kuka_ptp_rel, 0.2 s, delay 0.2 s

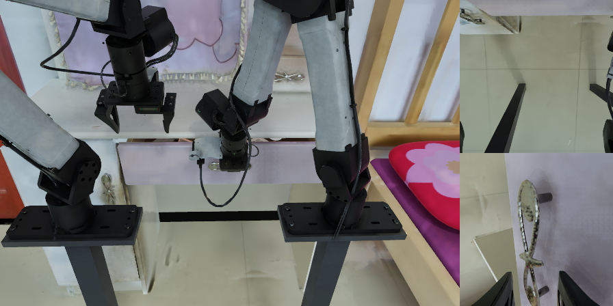R joints 44 110 34 11 25 -51, 281 -56 -69, 56 -4 -82, 83 0 56, 34. L joints -33 63 44 -59 -8 -32, 182 141 91, 25 1 -97, 0 -100 -1, 98. Camera -411 -3 413, 84 -5 -55, -5 -100 3

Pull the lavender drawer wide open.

R: PTP_REL {A1 -0.45, A2 1.56, A3 0.33, A4 1.47, A5 -0.19, A6 -0.46}
R: GRIP(33.2)
